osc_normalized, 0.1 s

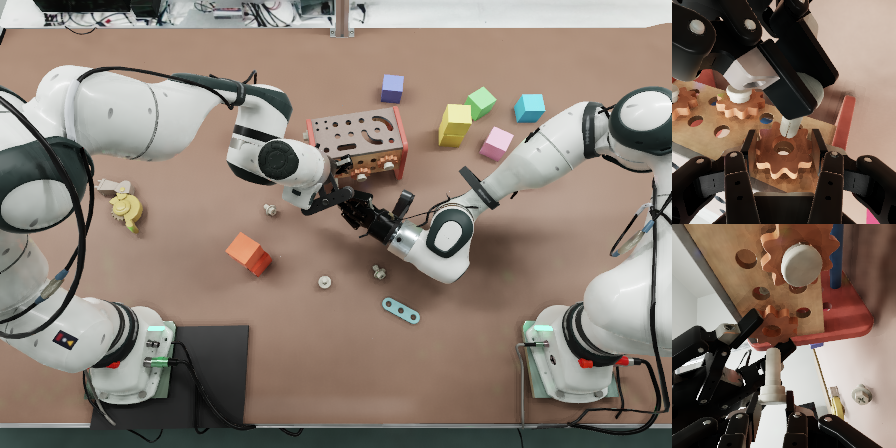R 325 30 127, 56 83 4, -19 17 -97, 25. L 394 31 117, 39 -28 -88, -22 90 -38, 51. Camera -87 27 1040, 35 0 -94, 0 -100 0

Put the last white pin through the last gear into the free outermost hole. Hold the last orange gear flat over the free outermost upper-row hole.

[0.008, -0.001, -0.005, 0.000, 0.000, 0.000, 1.00, -0.006, 0.002, -0.002, -0.015, -0.001, 0.016, 0.76]
